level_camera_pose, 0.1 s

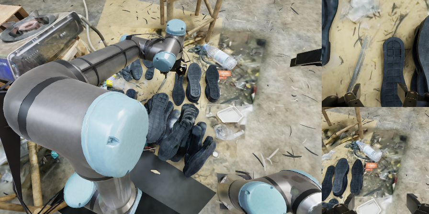R 403 324 270, 4 85 53, 100 0 -7, 88. L 43 669 483, 0 100 0, 99 0 -11, 67. Camera 762, -3 91 40, 100 3 0
R601581317504585553600500493088 L511667371500600500599500489067

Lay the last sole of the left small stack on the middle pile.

L522676373500600500599500489068
